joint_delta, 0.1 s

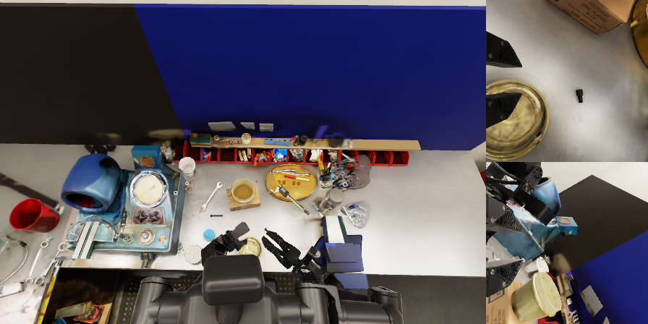R joints 3 -72 71 -111 -59 -54 13, 273 -133 245, 65 76 0, 68 -57 -47, 34. L joints 9 5 -42 -123 -57 73 -56, 294 -23 75, 28 -39 -88, -82 -57 -1, 33. Camera 61 -39 1402, 45 2 -89, 2 -100 -1

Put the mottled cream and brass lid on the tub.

R500500500500500500500501 L502500510518544488539499
